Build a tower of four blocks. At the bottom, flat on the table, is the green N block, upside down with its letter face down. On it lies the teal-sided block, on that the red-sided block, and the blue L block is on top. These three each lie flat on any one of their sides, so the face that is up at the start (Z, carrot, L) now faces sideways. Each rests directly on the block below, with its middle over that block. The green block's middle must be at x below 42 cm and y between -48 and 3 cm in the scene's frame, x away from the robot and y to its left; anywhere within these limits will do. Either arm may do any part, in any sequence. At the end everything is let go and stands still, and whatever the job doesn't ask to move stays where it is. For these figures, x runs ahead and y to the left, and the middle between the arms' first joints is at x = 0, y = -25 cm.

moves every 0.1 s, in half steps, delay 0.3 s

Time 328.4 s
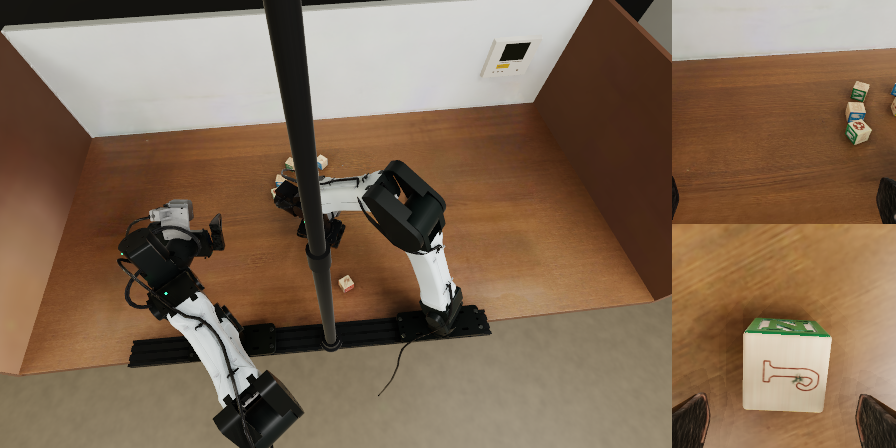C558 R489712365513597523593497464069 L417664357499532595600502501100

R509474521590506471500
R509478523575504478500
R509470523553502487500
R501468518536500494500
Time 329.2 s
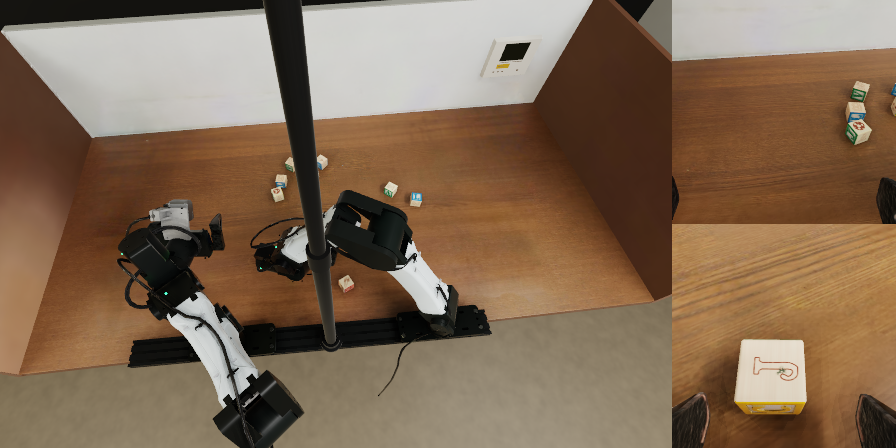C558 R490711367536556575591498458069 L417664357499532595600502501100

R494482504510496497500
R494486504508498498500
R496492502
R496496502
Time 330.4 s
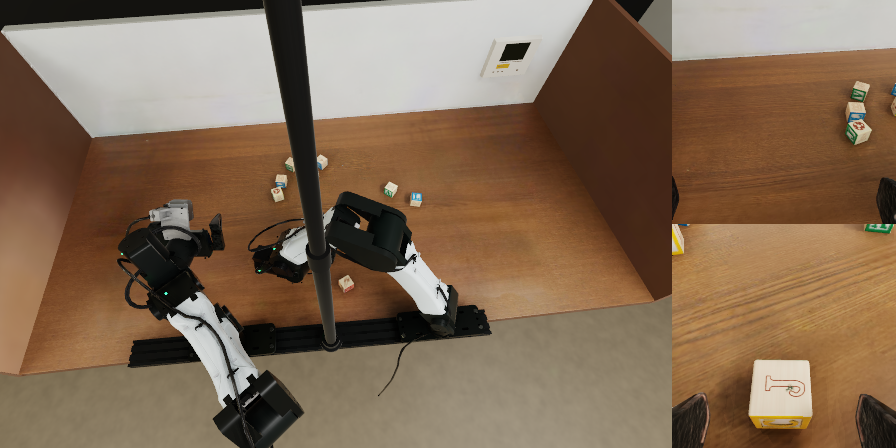C558 R490707368535550579591500459069 L417664357499532595600502501100

R505514512
R513528525498504500500
R518536529
R528538530496504492500
R529528520496502492500
R528518510497500490500
R524512505496500492500
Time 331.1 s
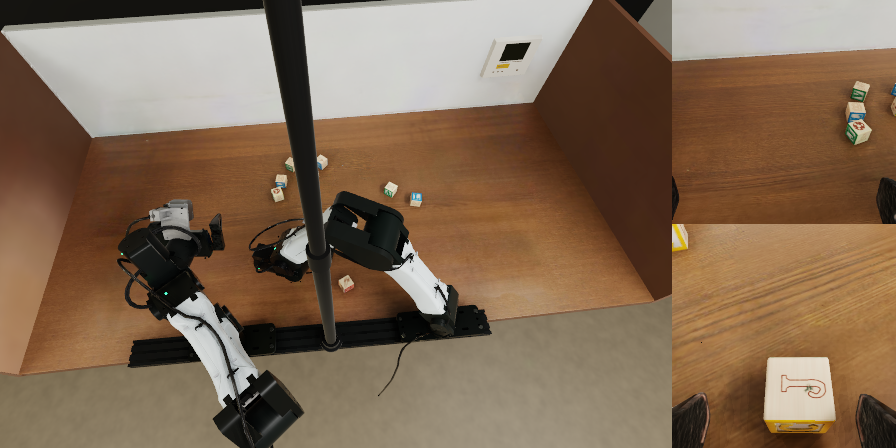C558 R488711370534550579591503459069 L417664357499532595600502501100

R522510505496500494500
R524510505496502494500
R524510503496502494500
R518506505498502496460
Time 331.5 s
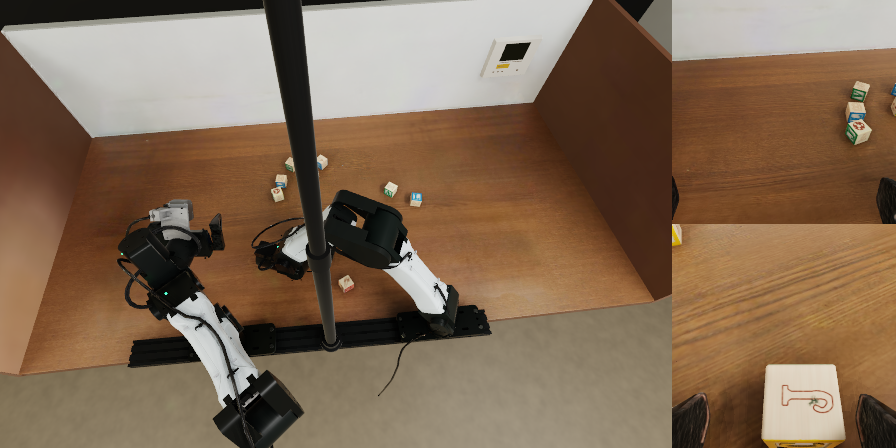C558 R489712371535550579591502459069 L417664357499532595600502501100

R510504503498500498460
R504500500500500500471
R500498500500500500488
R500498500500500500490
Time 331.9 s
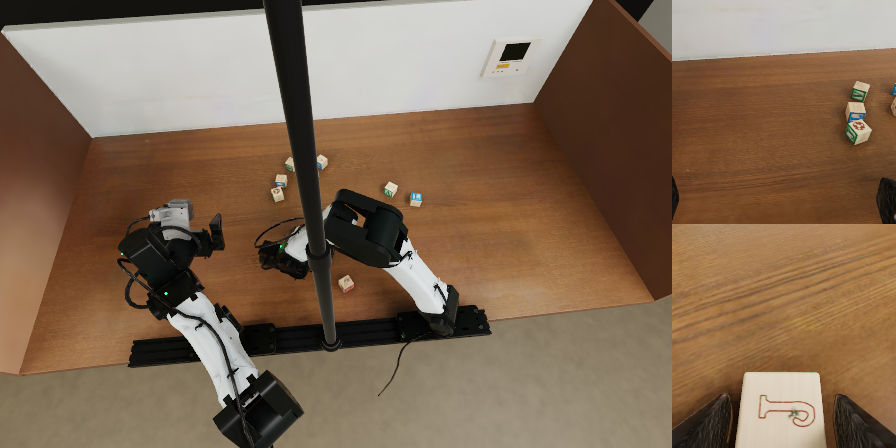C558 R492713372536550579591499458040 L417664357499532595600502501100

R500498500500500500490
R500498500500500500490
R500486500
R500474500
R498462500494502506490
R494452502487502513490
R488450503466506532490
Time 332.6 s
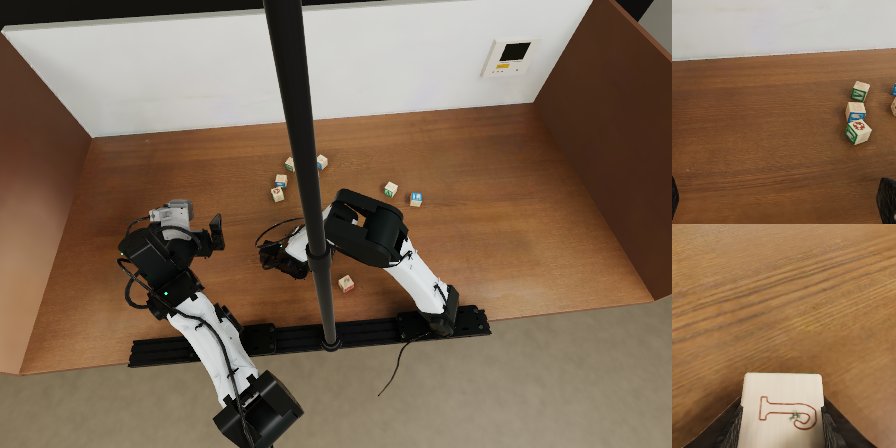C558 R492714372537550578591499458030 L417664357499532595600502501100

R486458501446508543490
R486472495429510550490
R479482489419508556490
R469492486414506561490
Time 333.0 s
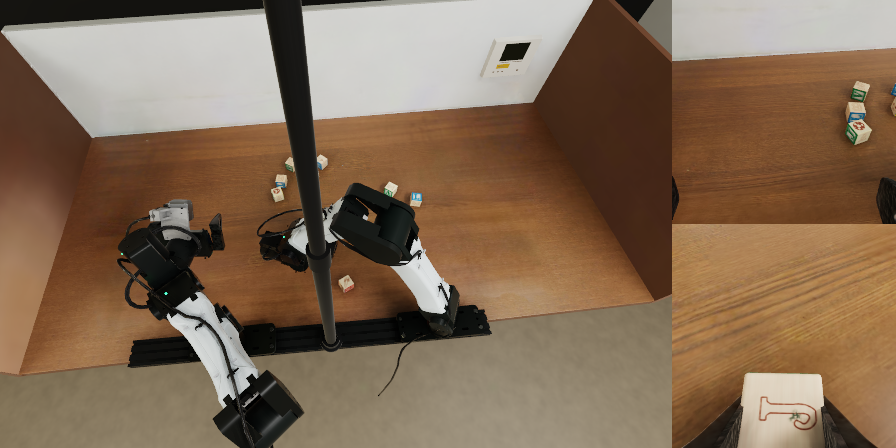C558 R493709372536560572590499456030 L417664357499532595600502501100

R463494484414504565490
R457496480414504567490
R453492475414502569490
R447490477416504571490
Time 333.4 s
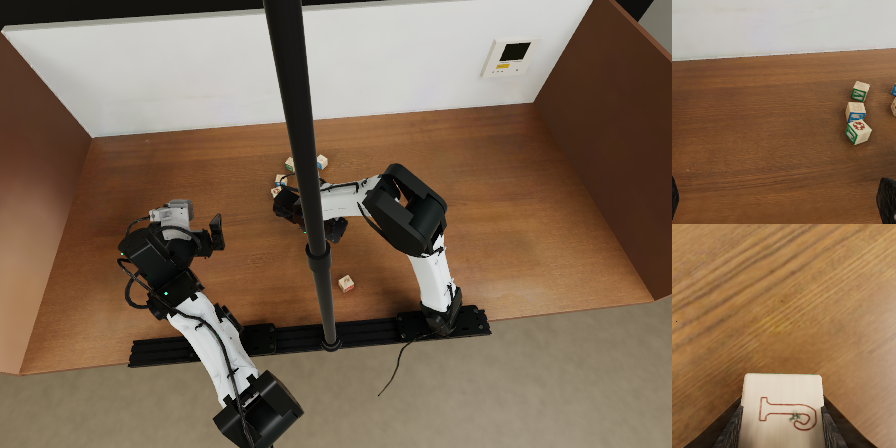C558 R496708373525589539584500446030 L417664357499532595600502501100

R447496477416504569490
R449506475422502564490
R449504475431502560490
R451502483453500549490
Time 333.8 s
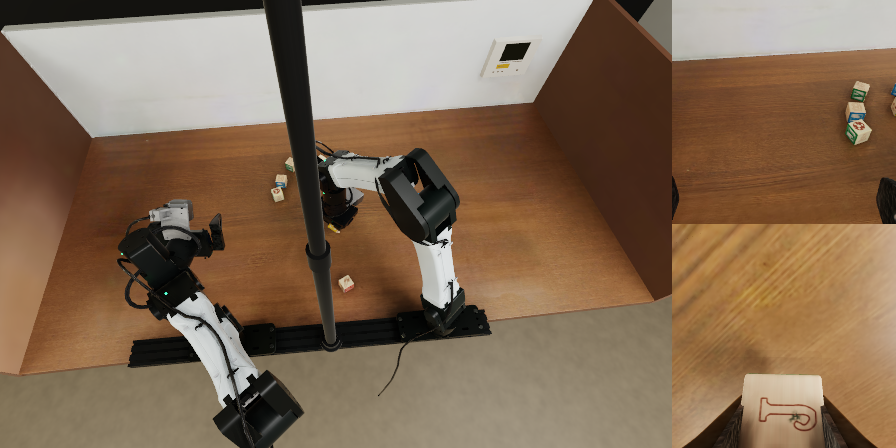C558 R496707373502600502580500439030 L417664357499532595600502501100

R452504491472498538490
R460504496484498527490
R466506502493498520490
R472502506497500514490
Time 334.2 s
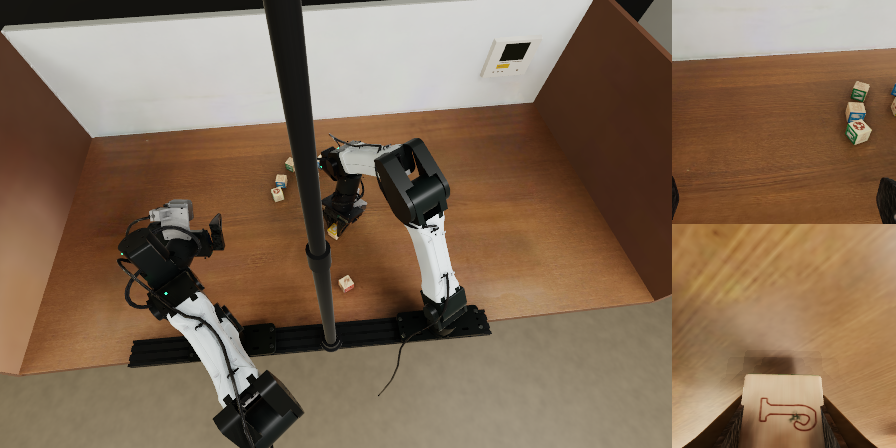C558 R495711370478591465577494437030 L417664357499532595600502501100

R476500505497500512490
R480500505497500510490
R480500503497500510490
R480500503498500508490
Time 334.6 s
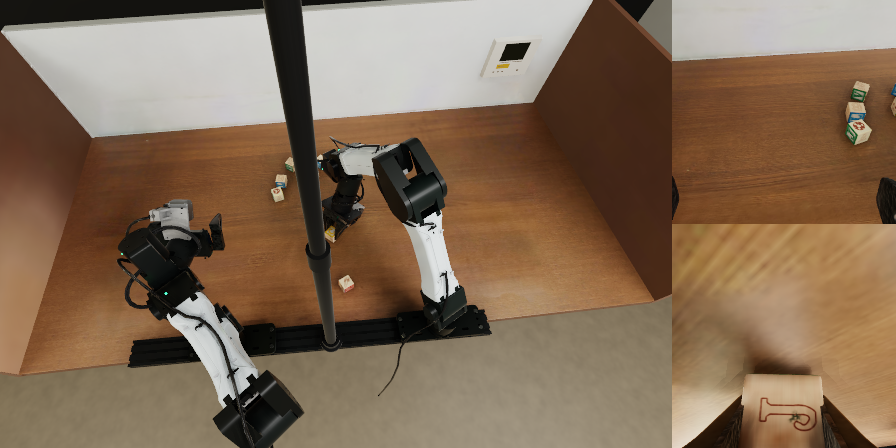C558 R493712369473588461578496437030 L417664357499532595600502501100

R482500503496500508490
R484500503498500506540
R488500501498500504540
R490498501500500504523
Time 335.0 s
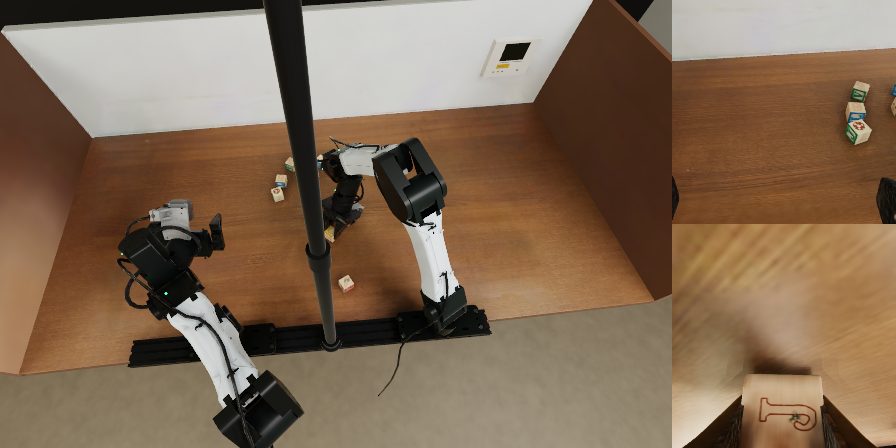C558 R492712369472588461578497437030 L417664357499532595600502501100

R492494504
R494494504
R496494504
R498496504
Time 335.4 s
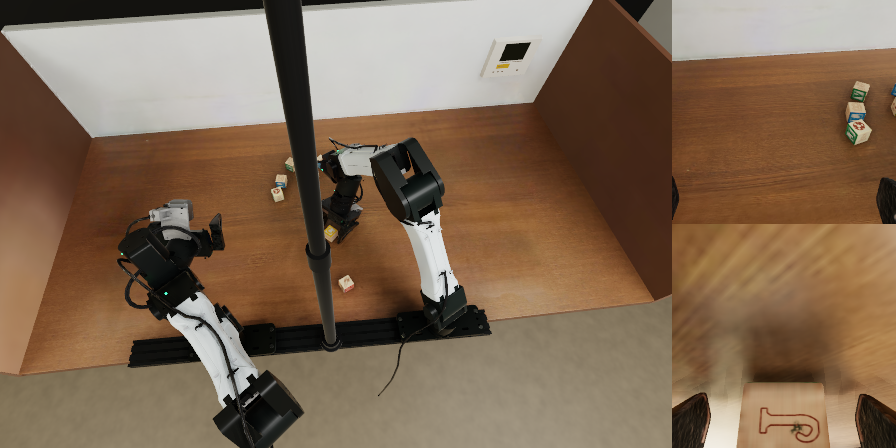C558 R491713369471587460578497437069 L417664357499532595600502501100

R498486502
R500478500
R500452500504500498500
R502428498506498494500
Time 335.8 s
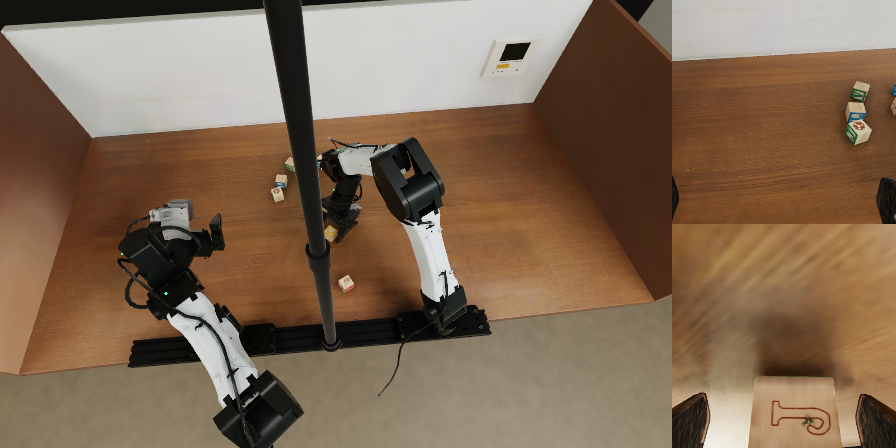C558 R491712370469587460578498437069 L417664357499532595600502501100

R535418526529498482500
R565416556556498469500
R602428578575498452500
R629448585582500438500
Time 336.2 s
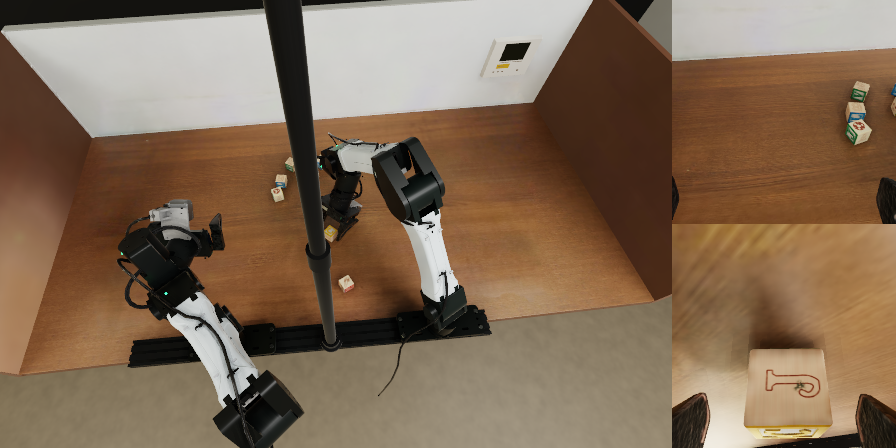C558 R491708369471587459578496437069 L417664357499532595600502501100

R648472584582502428500
R661486585582504422500
R663486585583506420500
R662482581585506421500
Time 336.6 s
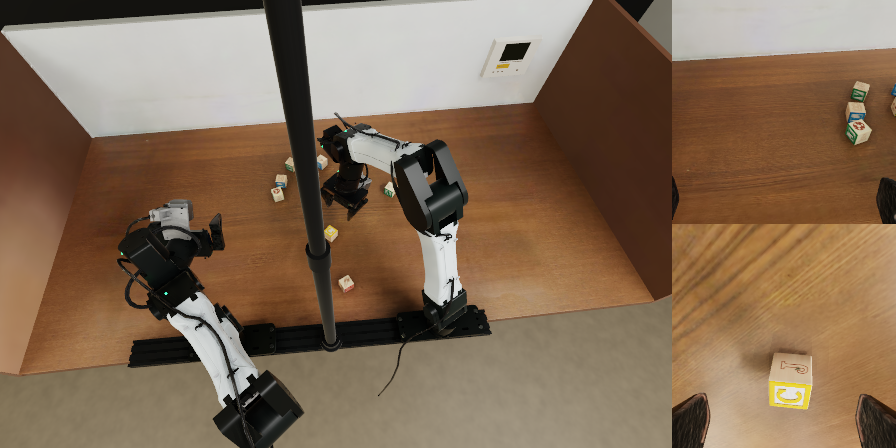C558 R501698380486599492580506440069 L417664357499532595600502501100

R648482570583504419500
R637486556581506416500
R612494534570508422500
R591500513558508425500
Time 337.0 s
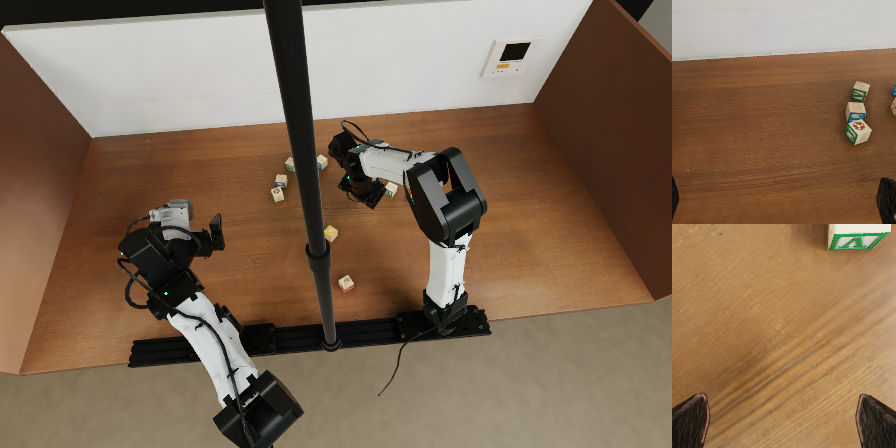C558 R518700396515592537581510443069 L417664357499532595600502501100

R570502496537508440500
R555514481515508451500
R541510478502508464500
R529502482501506474500
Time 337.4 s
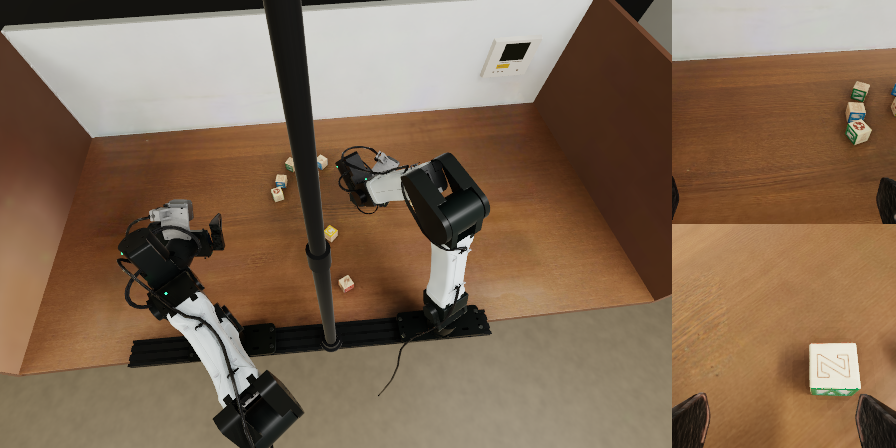C558 R530701407536561570583513446069 L417664357499532595600502501100

R523500481501506482500
R519500481501504486500
R517502481501504486500
R517504481501504488500
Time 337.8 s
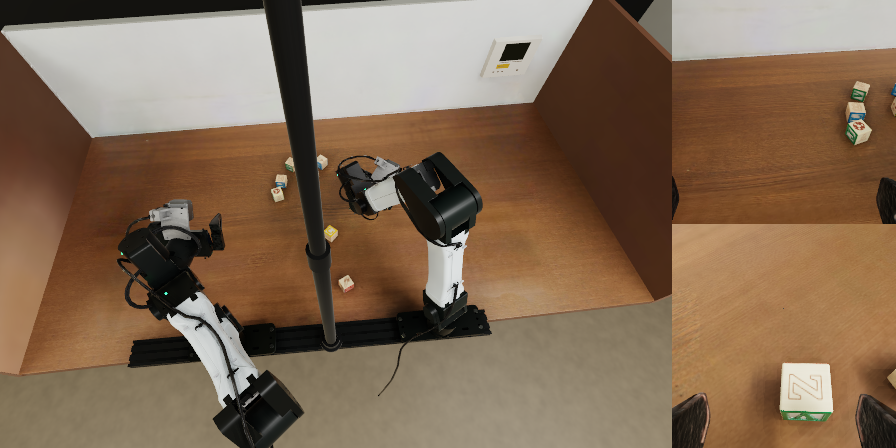C558 R533703407544553572583505445069 L417664357499532595600502501100

R513500485501504490500
R508498492500502494500
R504498496
R502500496
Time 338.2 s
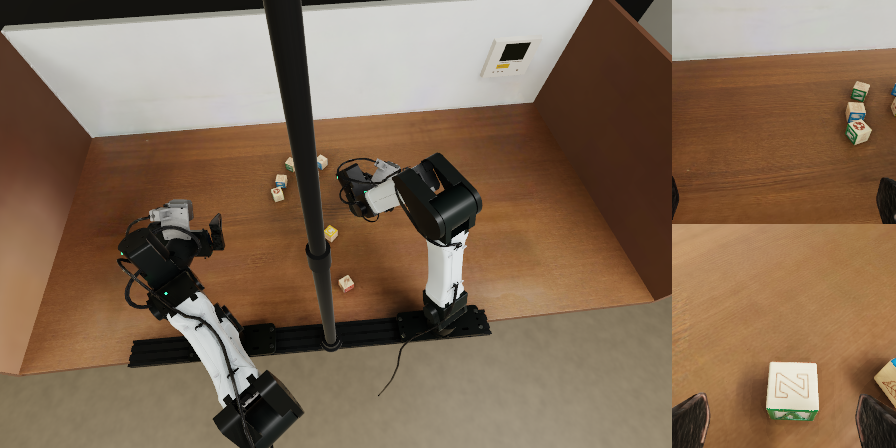C558 R535703405547552572583501444069 L417664357499532595600502501100

hold
hold
hold
hold
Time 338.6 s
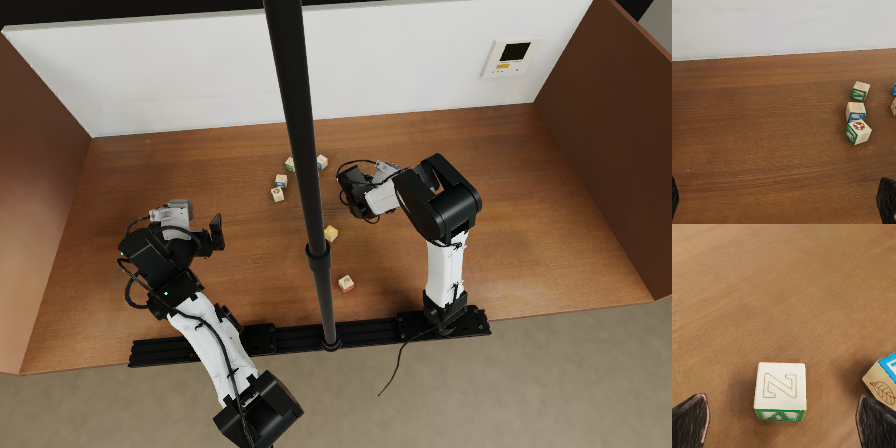C558 R536703404549550571583499444069 L417664357499532595600502501100

R506512508500502502500 L510502499498506500500
R515526517500504502500 L518504495496512502500
R521546525500506500500 L545510488492524504495
R528564530496506498500 L567514484490534507495
R529556526496504498500 L593516477491542512493
R523540523 L610516472495546514495
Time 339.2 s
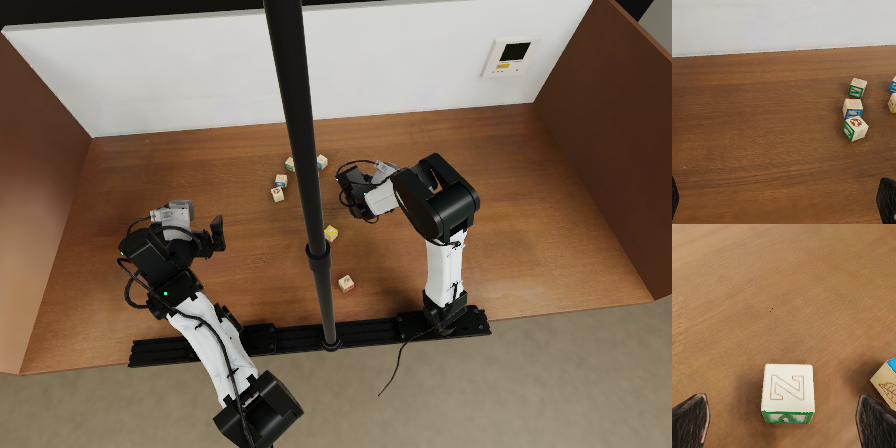C558 R535704406548549572583501444069 L419665356501535594600501499099

R513522519 L622522467497544514494
R509516513 L622536461493538512500
R507512510 L621558457486530507494
R505510510 L611584456478518505500
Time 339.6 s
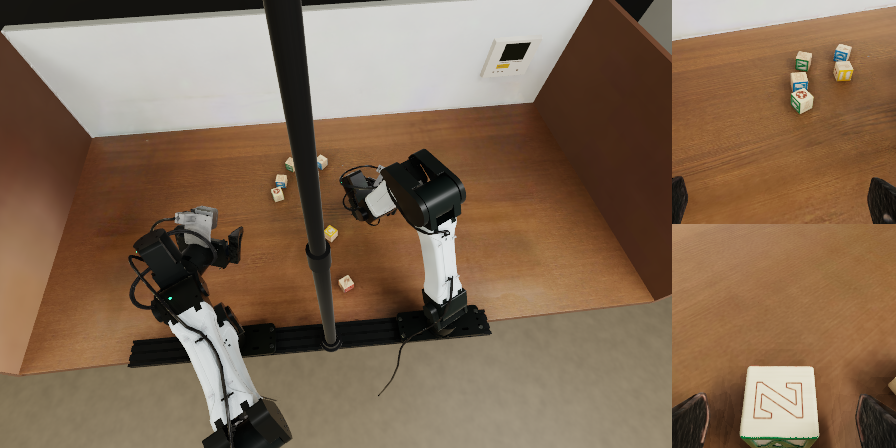C558 R539712408551548571581500442069 L434668352521541589597503476090

R505510510 L598594461474506507494
R505510510 L584592473477496509500
R504506508498502504460 L577590486481490511494
R500500508500500504460 L577596484481494513500
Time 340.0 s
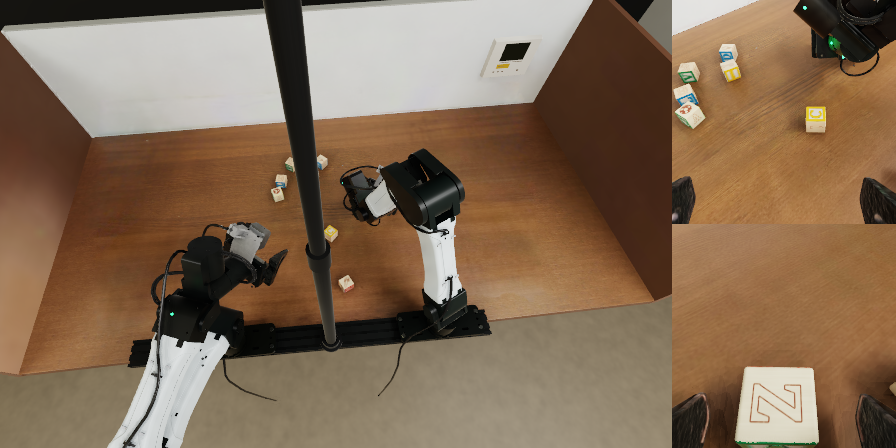C558 R539712409551549571582499442069 L464672342551544574580507440083

R496488508502500504471 L575596480483504515495
R498480506502500502489 L576592474485514515500
R494456502496500506490 L563590476485520515494
R490432497489502511490 L553588475485526517495
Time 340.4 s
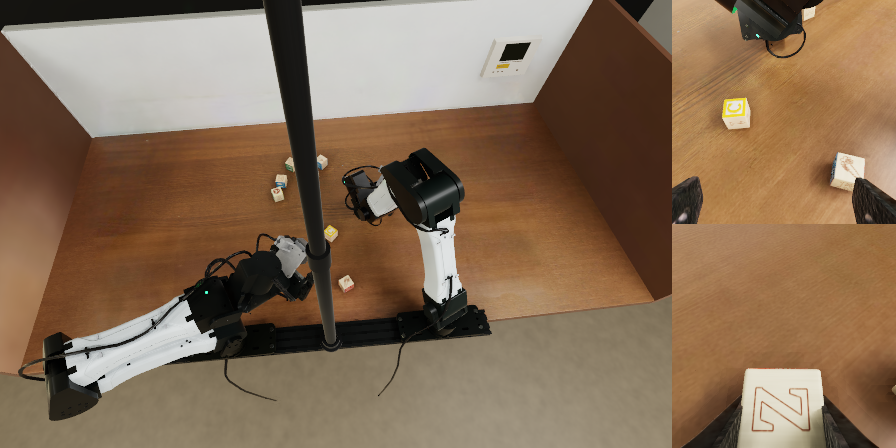C558 R540714409551550570581499442030 L484681337558551563572503431076

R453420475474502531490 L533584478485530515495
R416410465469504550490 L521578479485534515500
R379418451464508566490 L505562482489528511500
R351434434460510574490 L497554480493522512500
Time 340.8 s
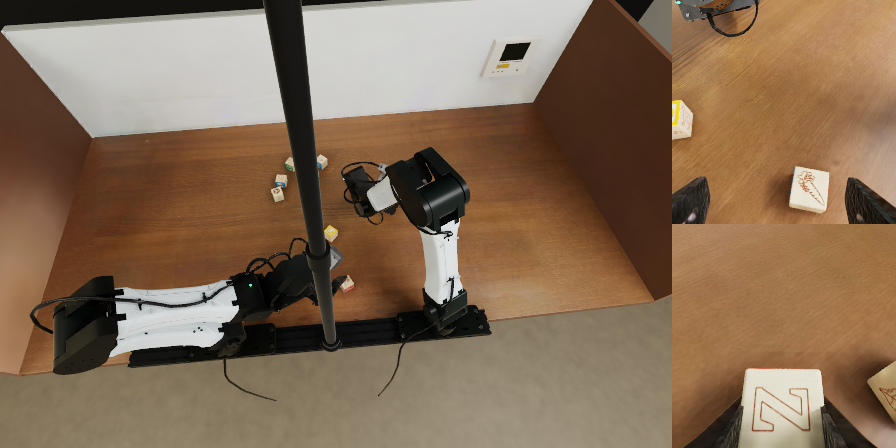C558 R541712405552558562581488443030 L497692336561558555566502425069

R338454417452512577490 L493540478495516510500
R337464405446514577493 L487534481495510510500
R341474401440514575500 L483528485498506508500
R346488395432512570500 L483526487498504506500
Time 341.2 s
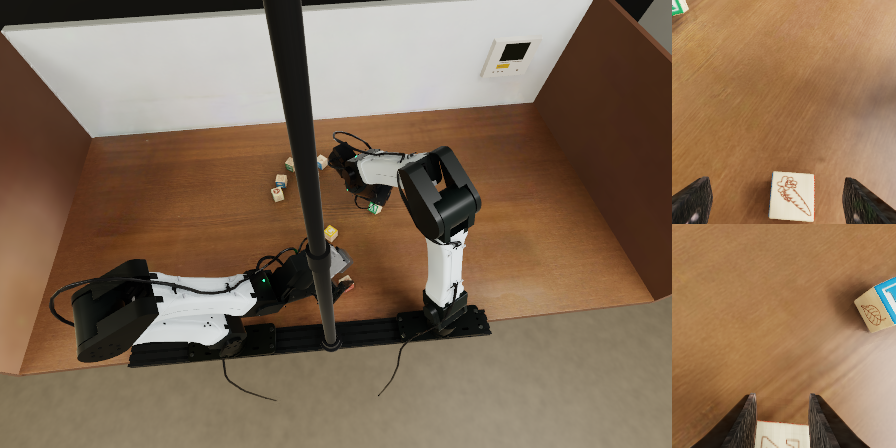C558 R527700395538584539582489443023 L501697335565561545557501418067

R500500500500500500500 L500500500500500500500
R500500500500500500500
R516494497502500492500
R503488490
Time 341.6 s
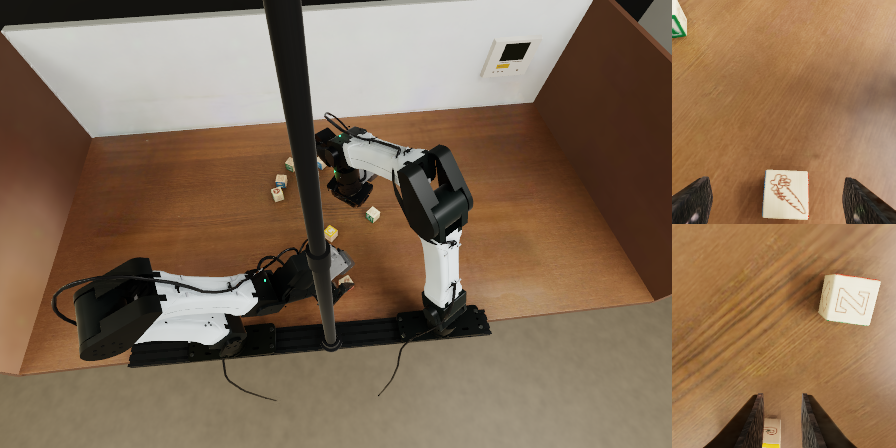C558 R507695383510599512580499440020 L502698335565562544555500417067

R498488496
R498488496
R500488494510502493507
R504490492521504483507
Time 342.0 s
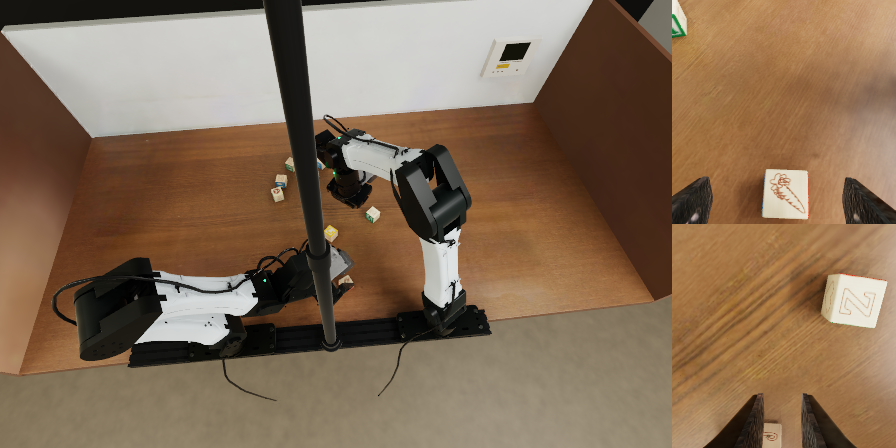C558 R508697384512598512581497441020 L502698335565562544555500417067

R525494491542508466518
R541500484557512453515
R559496487569518446521
R568490496577522442515
R566484504577522446517
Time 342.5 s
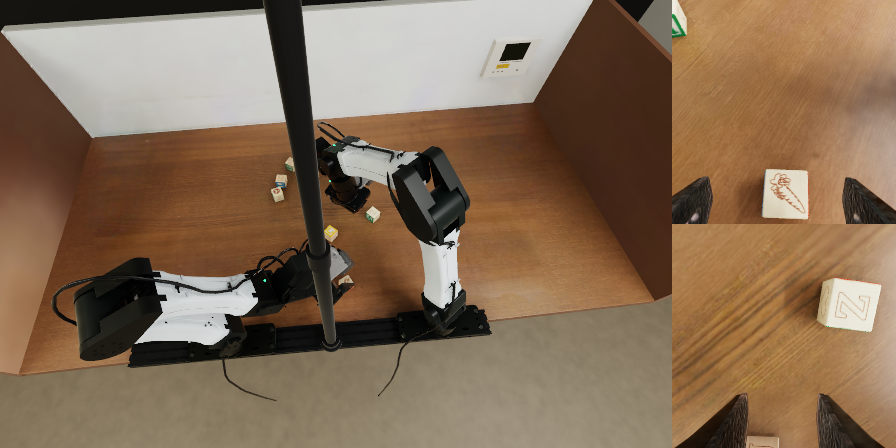C558 R508699383521595521580496440037 L502698335565562544555500417067

R556484509575518452510
R539490512556512463506
R530496508540508474500
R518492507527504485500
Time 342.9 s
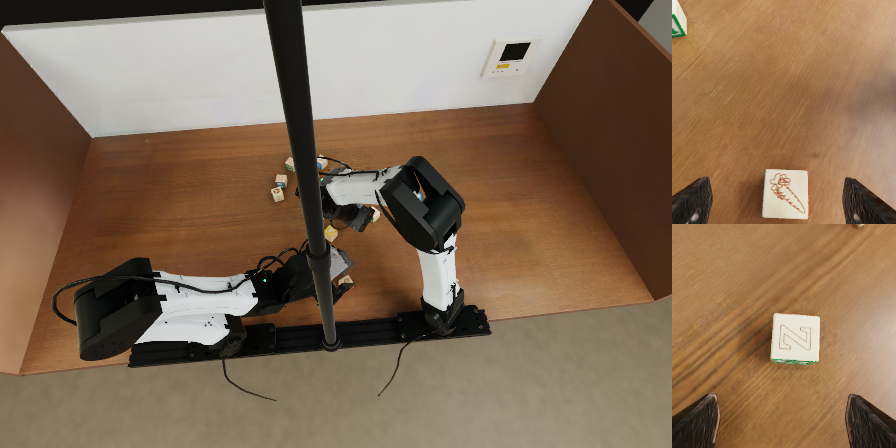C558 R516701380547576545574495433062 L502698335565562544555500417067

R512492503517500489500
R508496496511498491500
R506500494507498490500
R506500494507498490500
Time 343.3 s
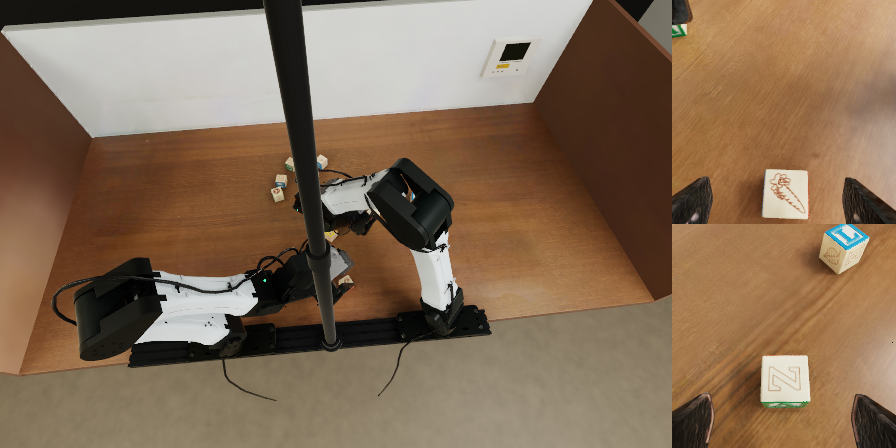C558 R519701382556562555570499429065 L502698335565562544555500417067

R506502494506498492500
R504500494504498494500
R504500496
hold
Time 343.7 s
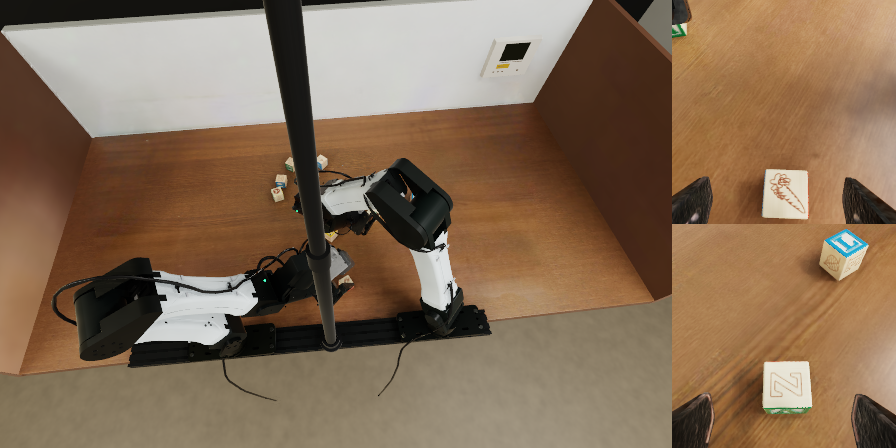C558 R520701382557560556570500429065 L502698335565562544555500417067

hold
hold
hold
hold
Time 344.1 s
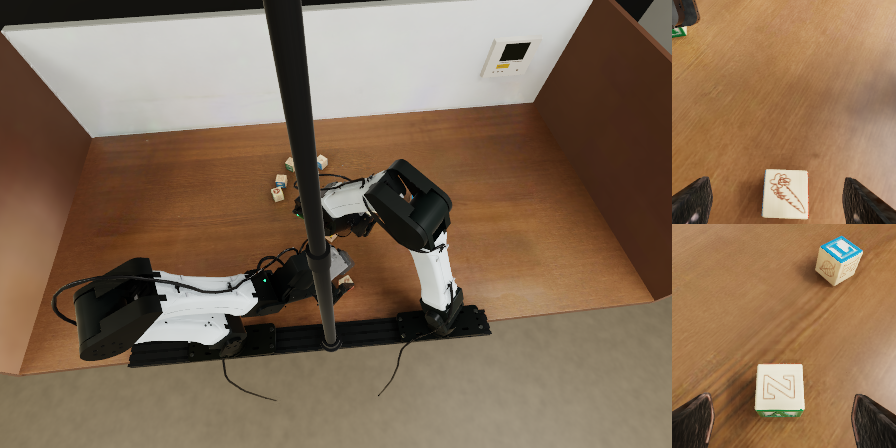C558 R520701382558558557570499429065 L502698335565562544555500417067

R506514506
R511528513 L498500498
R523546517 L494504496500502502500
R531556522494500494500 L492506496
R535546520492502492500 L490508493500502502500
R531534516492500492500 L486512491
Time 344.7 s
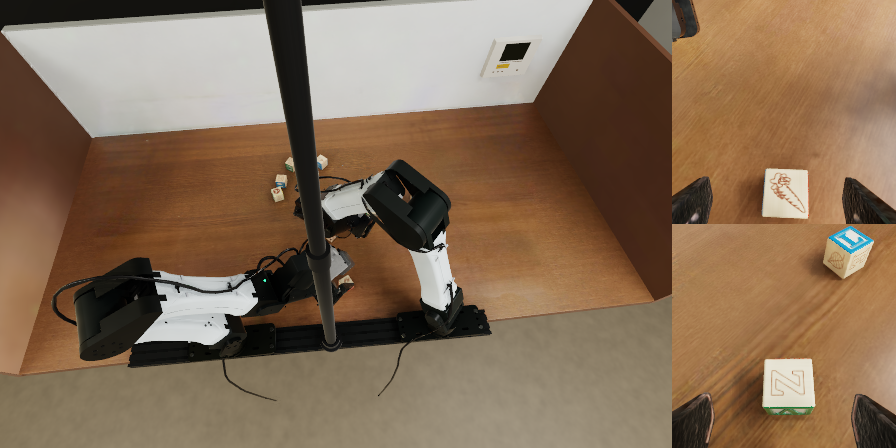C558 R519704383556558559571503430065 L501698334565562543555500417067

R519514511496500494500 L486514491500502504500
R516504507496500494500 L485520489
R512500507 L485522489
R512500507 L486522491
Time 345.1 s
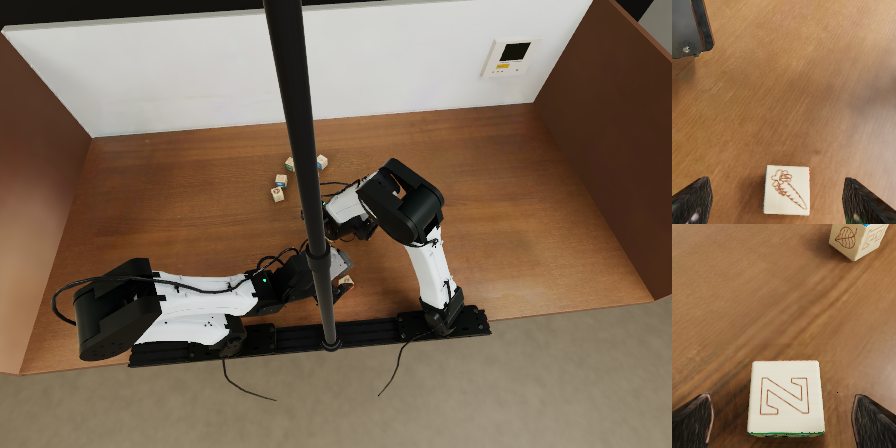C558 R522712385557558559571502429065 L501699335565563543555501417067

R512500507 L486522491
R512500507 L487522489
R510498505498500498460 L486522491
R504498502498500500460 L486522491
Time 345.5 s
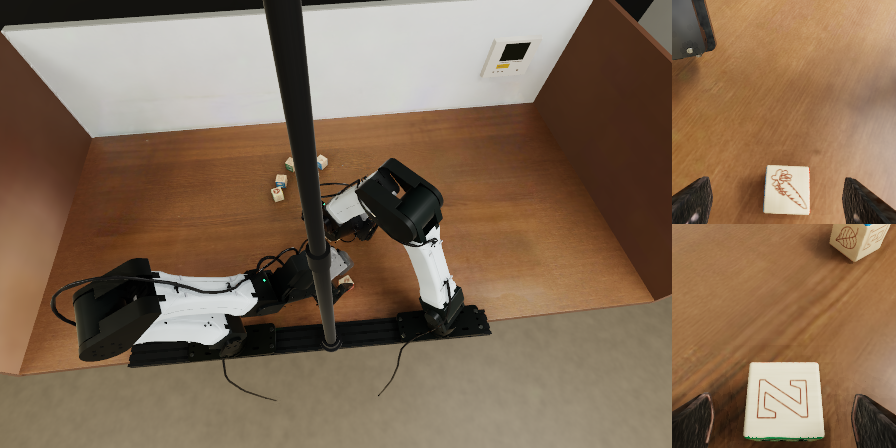C558 R523712385557558559571501430065 L501699334565563543555501417067

R502500502500500500475 L488518491
R500500500500500502489 L492510494
R500500500500500502490 L496504496
R500500500500500500490
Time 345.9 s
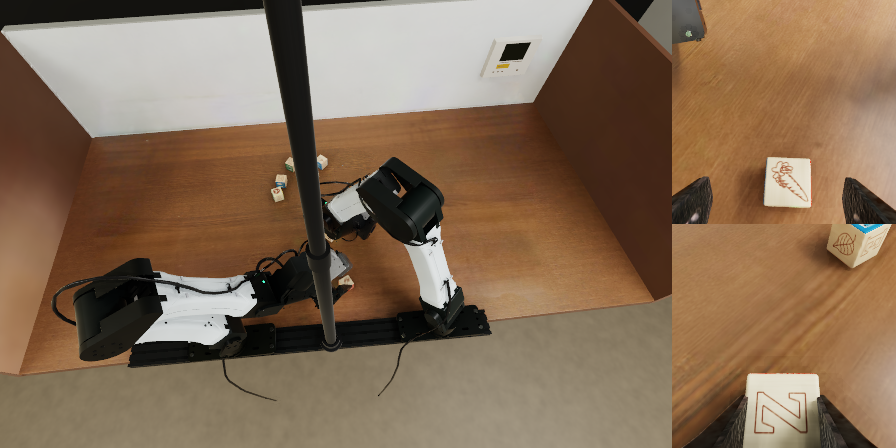C558 R524712386558557558571499430030 L500700334564564543555501417067

R500490500
R500482500
R496458498494500508490
R492434498489500513490
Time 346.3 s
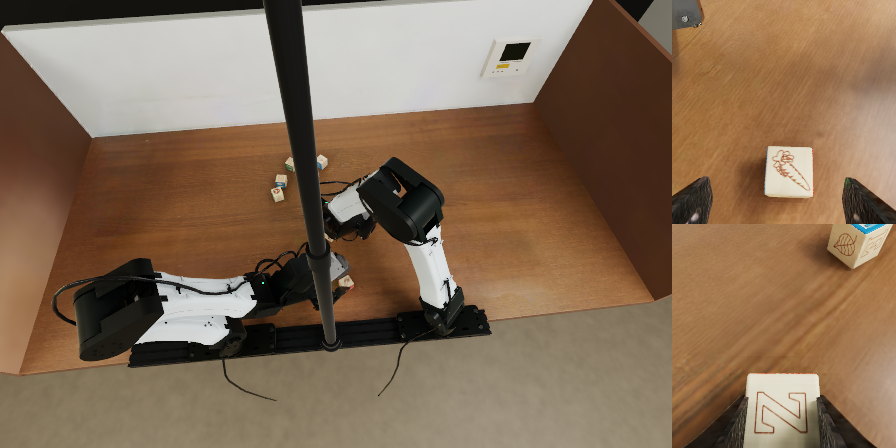C558 R524712386558557558571499430030 L499702333563565543555501416067

R458422494474500537490
R426422490461498554490
R403442481448496569490
R396460468440496575490
R394474460432494576490
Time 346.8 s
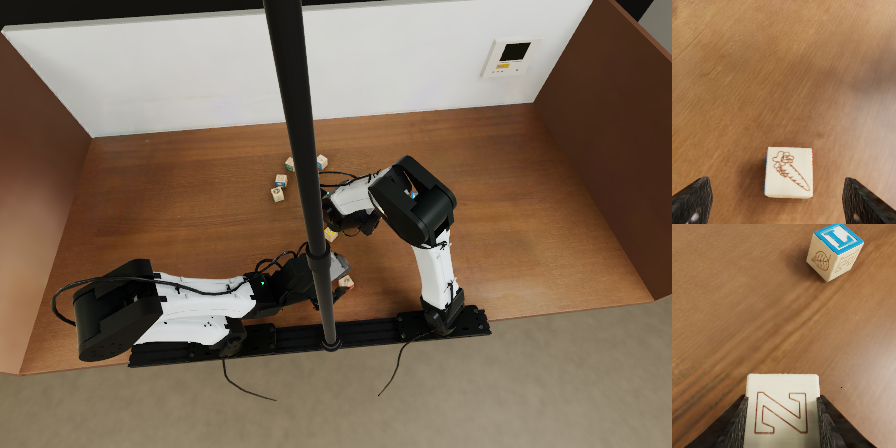C558 R525704384557565550571493430029 L499701333563564543555501416067

R392476456429494580490
R390476454429494580490
R391480452427492580490
R391488450425492580490
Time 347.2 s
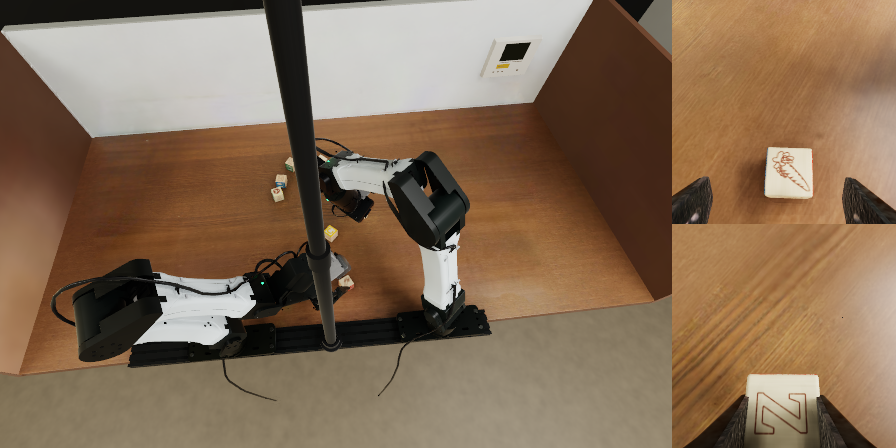C558 R513698380533591525572493431029 L499701333564564543555501416067

R393492448423490580490
R401492452428492576490
R406490459434492574490
R427490472452494561490
